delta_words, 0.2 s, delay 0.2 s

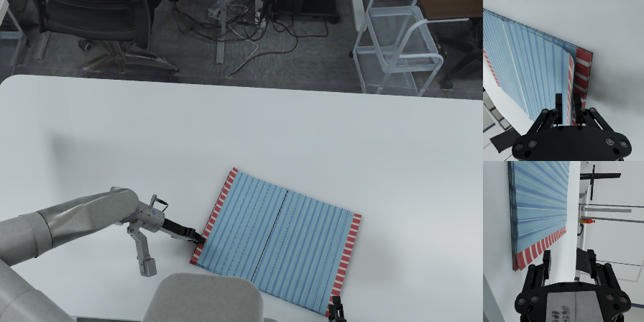R 239 1111 195, 2 22 98, 2 -98 22, 45. L -106 1144 374, 71 70 -12, -66 71 25, 13. Camera 1176, 1 88 48, 100 -1 0

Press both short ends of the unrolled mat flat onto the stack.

R right 7 down 6 away 32 tipnear 11 ccw 18 tipright 2 close 19 L left 9 up 9 away 2 tipaway 0 open 3
